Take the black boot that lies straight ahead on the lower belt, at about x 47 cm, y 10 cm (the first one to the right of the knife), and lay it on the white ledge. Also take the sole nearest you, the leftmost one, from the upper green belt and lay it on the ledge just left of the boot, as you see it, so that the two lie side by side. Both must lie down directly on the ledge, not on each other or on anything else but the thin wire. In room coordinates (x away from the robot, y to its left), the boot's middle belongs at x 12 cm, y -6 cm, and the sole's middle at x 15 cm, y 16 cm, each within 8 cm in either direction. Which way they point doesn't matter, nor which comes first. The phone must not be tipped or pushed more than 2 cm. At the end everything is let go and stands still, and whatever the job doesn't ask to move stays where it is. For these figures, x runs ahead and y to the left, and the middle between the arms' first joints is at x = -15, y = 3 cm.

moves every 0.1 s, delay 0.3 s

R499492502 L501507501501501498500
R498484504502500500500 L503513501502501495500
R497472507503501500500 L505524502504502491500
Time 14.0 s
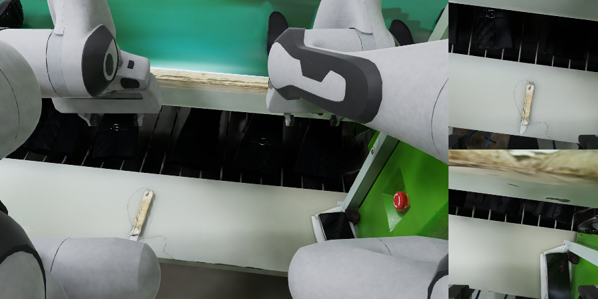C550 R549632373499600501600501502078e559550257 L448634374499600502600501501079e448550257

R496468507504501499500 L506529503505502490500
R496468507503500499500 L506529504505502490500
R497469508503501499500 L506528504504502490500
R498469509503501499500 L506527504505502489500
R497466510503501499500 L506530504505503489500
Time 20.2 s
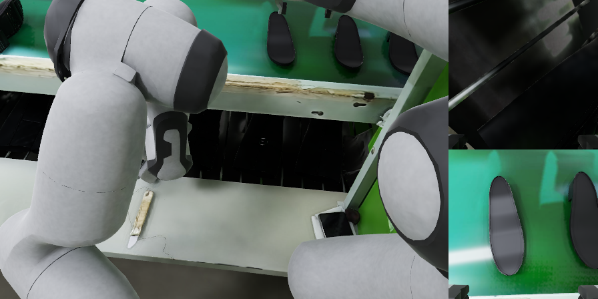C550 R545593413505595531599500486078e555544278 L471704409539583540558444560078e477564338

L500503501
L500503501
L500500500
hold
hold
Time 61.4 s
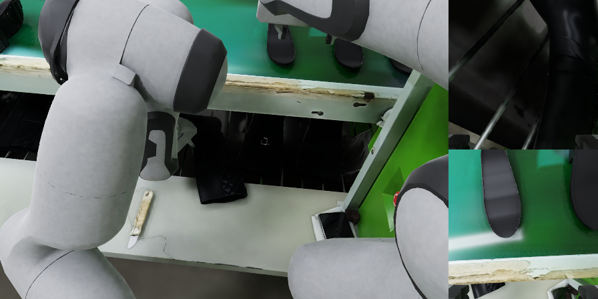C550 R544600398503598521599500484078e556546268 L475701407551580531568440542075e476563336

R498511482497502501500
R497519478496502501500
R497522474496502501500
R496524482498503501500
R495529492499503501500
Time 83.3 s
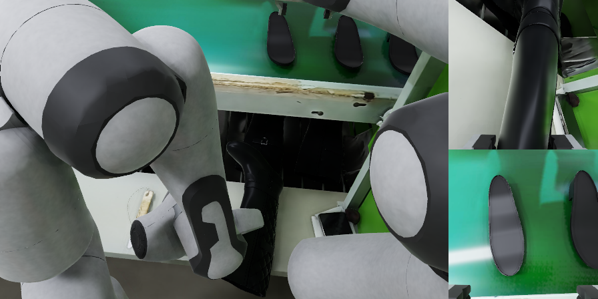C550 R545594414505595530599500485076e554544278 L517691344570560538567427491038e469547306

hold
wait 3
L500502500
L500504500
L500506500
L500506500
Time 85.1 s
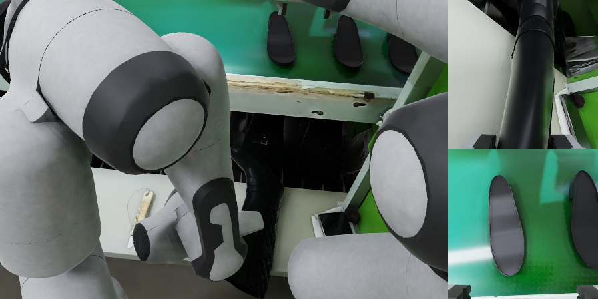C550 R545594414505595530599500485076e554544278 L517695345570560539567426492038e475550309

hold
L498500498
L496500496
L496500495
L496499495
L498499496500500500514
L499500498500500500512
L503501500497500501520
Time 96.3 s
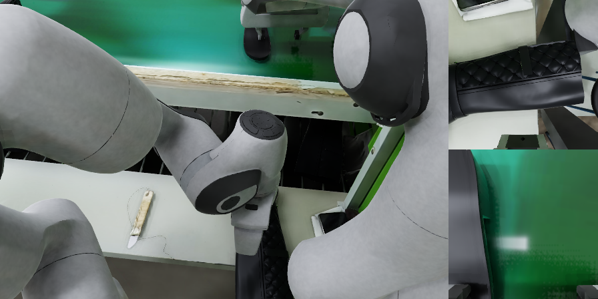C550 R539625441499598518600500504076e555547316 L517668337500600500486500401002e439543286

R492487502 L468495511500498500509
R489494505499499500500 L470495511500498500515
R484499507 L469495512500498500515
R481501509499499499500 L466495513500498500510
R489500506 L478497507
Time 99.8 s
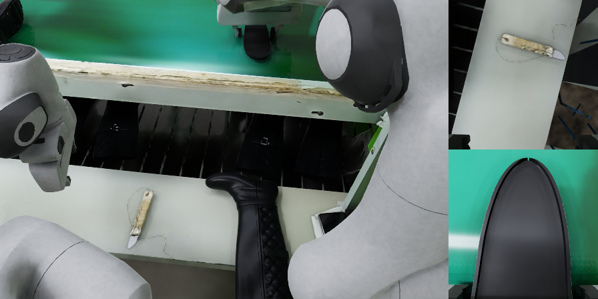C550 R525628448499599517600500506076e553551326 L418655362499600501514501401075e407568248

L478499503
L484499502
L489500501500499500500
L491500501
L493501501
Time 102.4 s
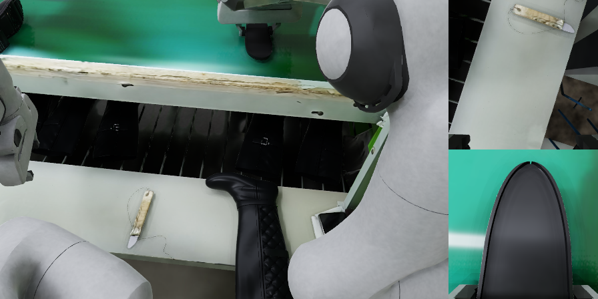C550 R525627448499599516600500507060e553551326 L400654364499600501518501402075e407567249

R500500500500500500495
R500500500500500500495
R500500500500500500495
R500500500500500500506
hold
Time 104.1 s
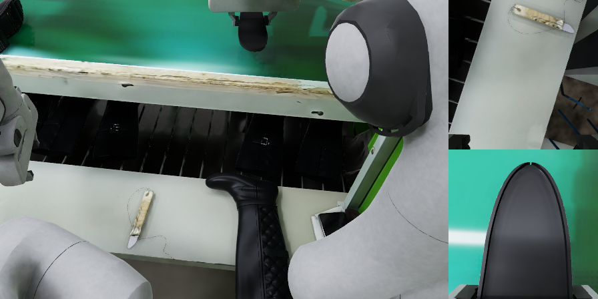C550 R519614434499599516600500504060e552546311 L400654364499600501518501402075e407567249

R487498467
R491498478501502500500
R492499477
R490499473500502500500
R486499464500503500500
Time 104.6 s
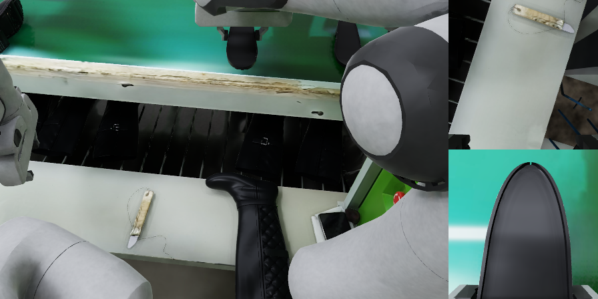C550 R513612419500599517600500501060e552543298 L400654364499600501518501402075e407567249

R491497475
R492501478
R490504475500502501500
R486504465
R491500475
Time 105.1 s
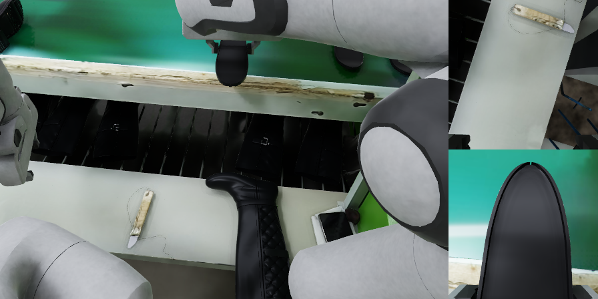C550 R508612405501599517600500497060e552543285 L400654364499600501518501402075e407567249

R492503479501502500500
R489507477
R485508466500502500500
R491503475
R493503479
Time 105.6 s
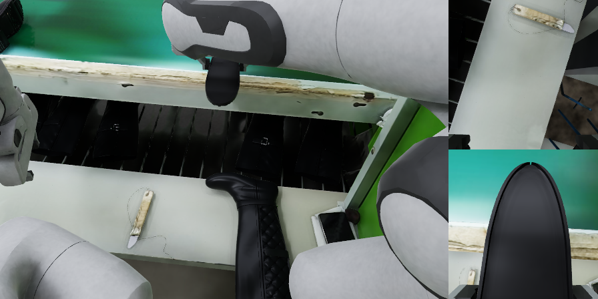C550 R503614393501599517600500495060e553544276 L400654364499600501518501402075e407567249

R489507476500502500500
R485509466
R491504477
R493509484
R489518484500502500500
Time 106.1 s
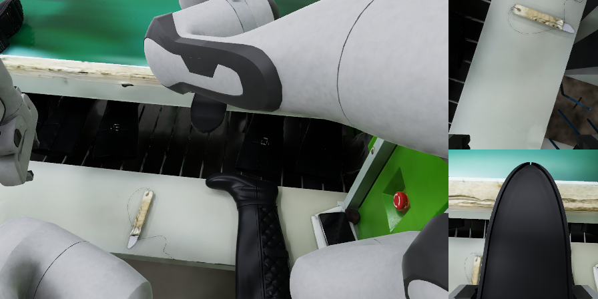C550 R497617378501599517600500492060e554546267 L400654364499600501518501402075e407567249

R486521480
R487523487
R491527495
R490532497
R489533499
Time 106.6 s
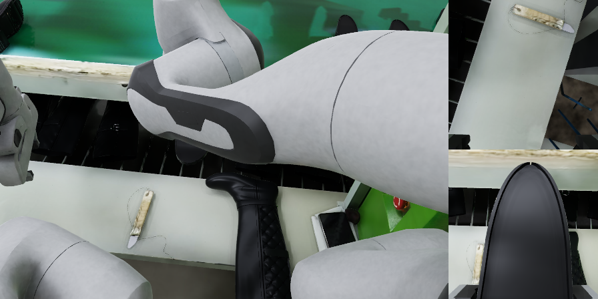C550 R491625368502598517600499491060e555548263 L400654364499600501518501402075e407567249

R490531502
R490534503
R494524503
R493522503
R492525502
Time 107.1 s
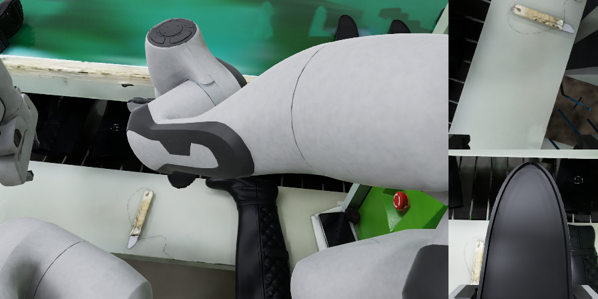C550 R486641366502599517600500490060e551546270 L400654364499600501518501402075e407567249

R489536502
R494525503
R494522504
R492526502
R488536501
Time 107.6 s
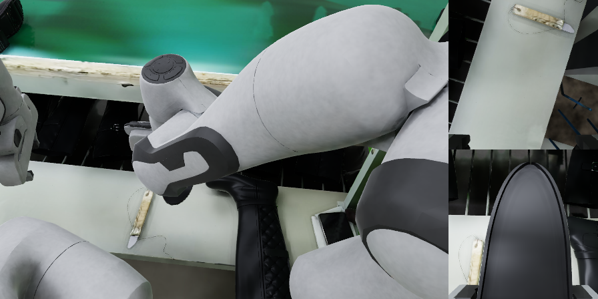C550 R482656367502599517600500490060e546544283 L400654364499600501518501402075e407567249

R493525504
R493521504
R491525501
R489536500
R495525505
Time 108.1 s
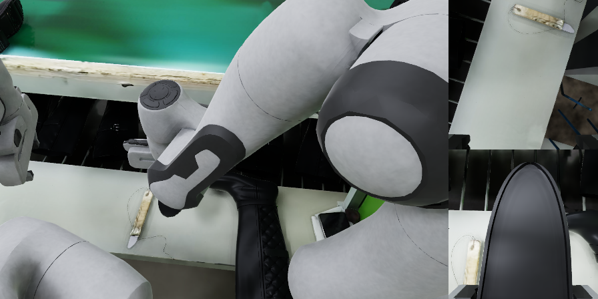C550 R478670368502599517600500490060e543545302 L400654364499600501518501402075e407567249

R496521505
R493524500
R492533498
R496534504
R498527505
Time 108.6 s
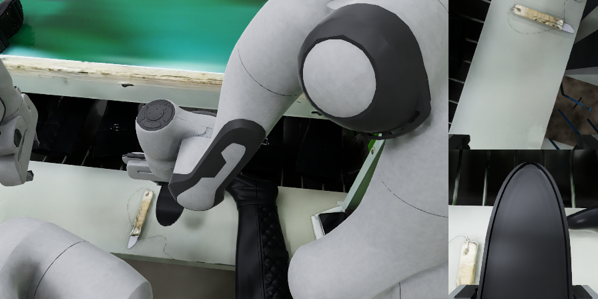C550 R474683368502598518600500490060e543551321 L400654364499600501518501402075e407567249

R498524500
R498514500
R499511502
R500510500
R500513499e487506503
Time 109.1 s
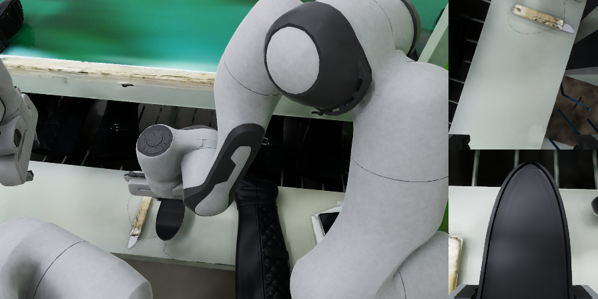C550 R473698368502599517600499490060e538559335 L400654364499600501518501402075e407567249

R499511500e487505501
R498507501
R499506500
R501506501
R500507500
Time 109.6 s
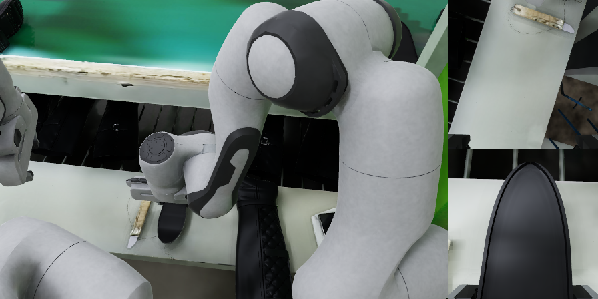C550 R473703368502598517600500490060e534563337 L400654364499600501518501402075e407567249

R499507499
R499505500e489502496
R500502501e491499494
hold
R500498500
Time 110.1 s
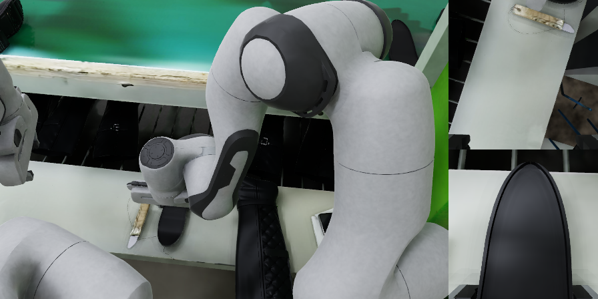C550 R473707368502598517599499490060e532564339 L400654364499600501518501402075e407567249

R501499501
R500499499
R500499499
hold
hold
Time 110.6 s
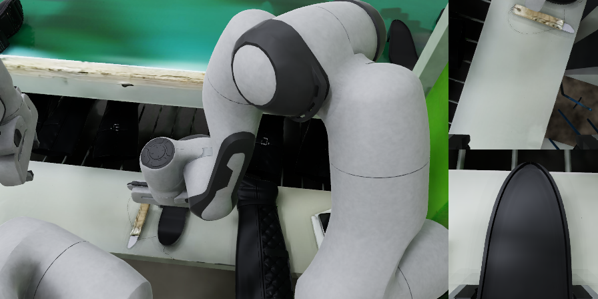C550 R473707368502598517600500490060e530565338 L400654364499600501518501402075e407567249

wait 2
R500502500
R500505500
R500507499
R499508500
R499507500e488503497
R500500500
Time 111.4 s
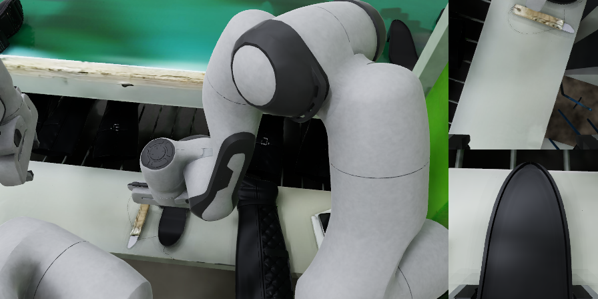C550 R473708368502598518600499490060e529565338 L400654364499600501518501402075e407567249

hold
R501499500
hold
hold
Re505501504
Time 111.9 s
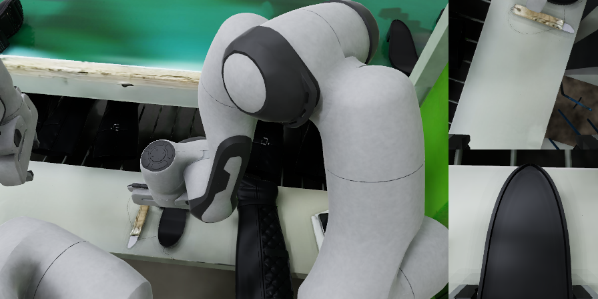C550 R473708368502598518600500490060e527565336 L400654364499600501518501402075e407567249

Re505501504
hold
hold
R498501499
hold
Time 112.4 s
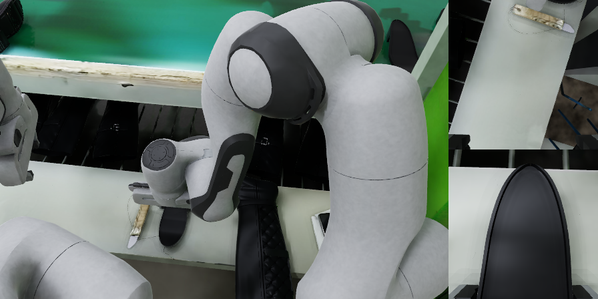C550 R474708368502598518600500490060e528565337 L400654364499600501518501402075e407567249

hold
hold
hold
hold
hold
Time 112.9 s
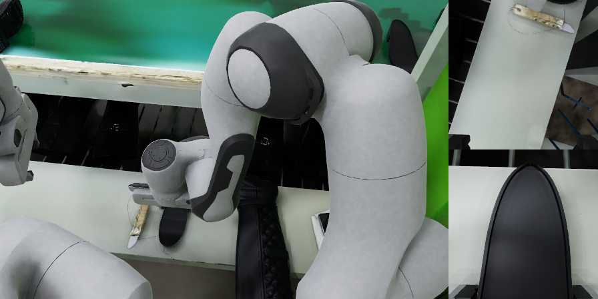C550 R474708368502598518600500490060e528565337 L400654364499600501518501402075e407567249

hold
R500500500500500500514
R500500500500500500507
hold
R500500500500500500495
R500500500500500500505
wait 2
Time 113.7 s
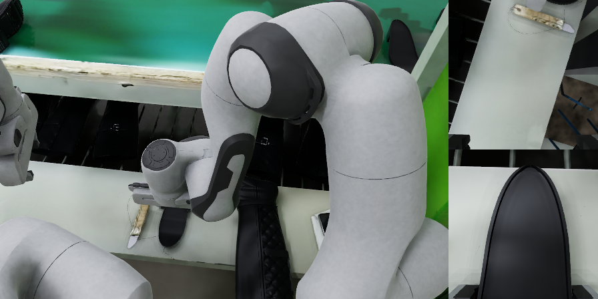C550 R473708368502598518600500490065e528565337 L400654364499600501518501402075e407567249

hold
R500500500500500500508
R500500500500500500508
R500500500500500500505
hold
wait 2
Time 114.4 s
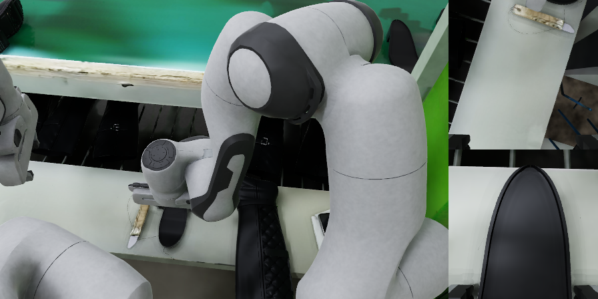C550 R473708368502598518600500490072e529564336 L400654364499600501518501402075e407567249

R500489499
R500477498
R502461497
R502455495
R502454494
R502455494
R502461495
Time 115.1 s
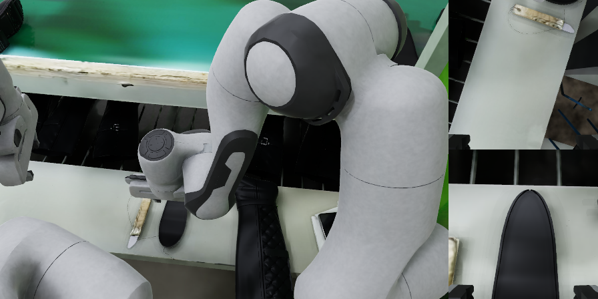C550 R473695368501598518600500490072e534557329 L400654364499600501518501402075e407567249

R502466496
R501483497
R501495498
R501503499
hold
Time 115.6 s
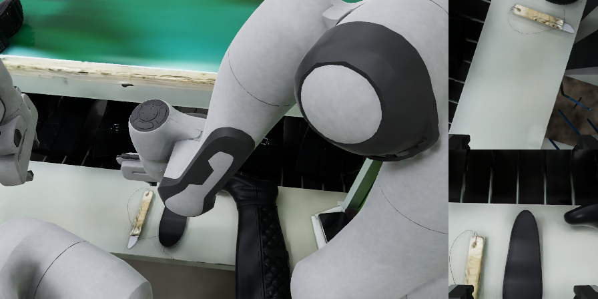C550 R473677366502598518600500490072e541548312 L400654364499600501518501402075e407567249

hold
hold
hold
hold
hold
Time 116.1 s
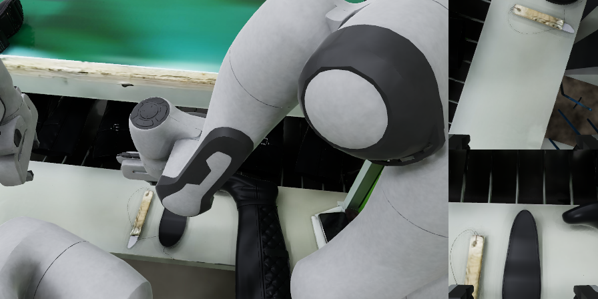C550 R473677366502598518600500490072e541547311 L400654364499600501518501402075e407567249

hold
hold
hold
hold
hold
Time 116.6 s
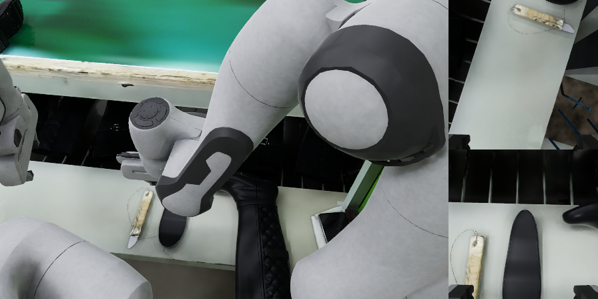C550 R473677366502598518600500490072e541547311 L400654364499600501518501402075e407567249

hold
hold
hold
hold
hold
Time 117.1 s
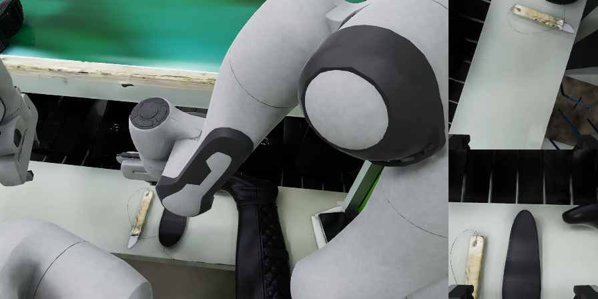C550 R473677366502598518600500490072e541547311 L400654364499600501518501402075e407567249

done
